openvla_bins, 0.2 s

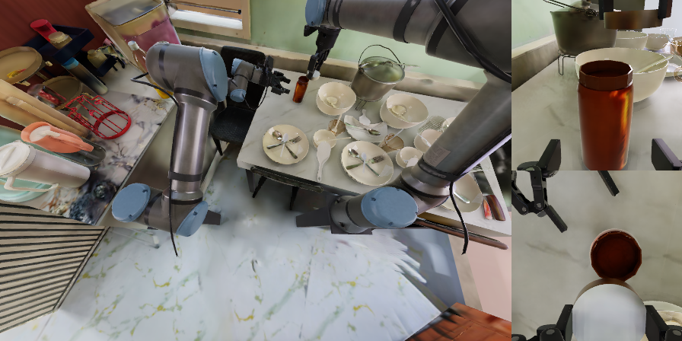R 280 -470 694, -2 42 91, 65 -68 33, 62. L 189 -471 806, 96 20 21, -12 92 -37, 79. Camera 648, -1 -38 -92

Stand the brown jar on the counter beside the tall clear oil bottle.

129 128 129 132 130 127 141 128 128 128 128 128 128 230
